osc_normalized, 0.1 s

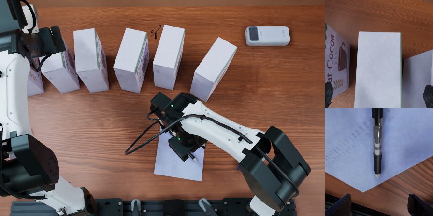R 176 -60 73, -22 -19 -96, 64 -77 1, 58. L 453 366 226, 54 14 -83, 26 -97 1, 94. Camera 33 26 911, 31 0 -95, -1 -100 -1

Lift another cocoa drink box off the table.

[0.022, -0.128, 0.009, 0.039, -0.063, -0.048, -0.48, 0.008, -0.135, -0.052, 0.004, 0.036, -0.031, -1.00]
